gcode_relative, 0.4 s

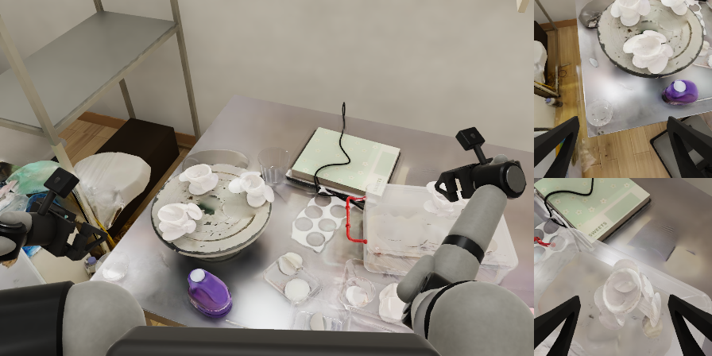R 619 -394 202, 61 25 -75, 38 -92 0, 88. L 413 385 270, 62 -35 -71, -50 -87 -1, 88. Camera -92 -7 906, 71 5 -70, 4 -100 -3

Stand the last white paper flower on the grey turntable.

T1 G91 G1 X14.7 Y13.6 Z-39.6 A0.1 B-0.2 C0.0 S79.2
T2 G91 G1 X0.0 Y0.0 Z0.0 A0.0 B0.0 C0.0 S89.8
